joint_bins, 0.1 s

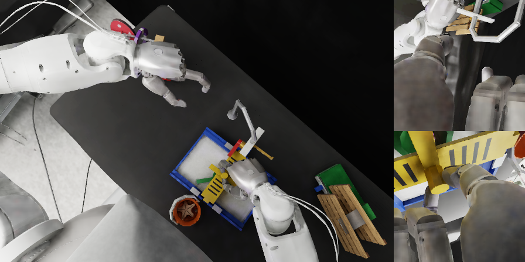R joints 64 -40 3 91 -120 9 17, 356 4 91, -24 28 -93, -68 -73 -4, 14, tips -39 -88 192, -37 -110 193, -19 -80 96, 0 -82 92, 20 -87 81. L joints 113 -80 -32 106 -83 -8 25, 427 197 312, 6 -67 -74, 92 -26 31, 50, tips -48 71 199, -46 131 200, -17 78 100, 1 80 93, 21 83 84. Camera 261 25 998, 15 14 -98, 68 -73 0

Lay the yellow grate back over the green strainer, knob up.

128 128 128 128 128 127 128 19 128 128 128 128 128 128 128 128 128 128 128 128 128 128 128 128 128 128 128 128 128 128 139 128 128 128 128 128 128 128 128 128 128 128 128 128 128 128
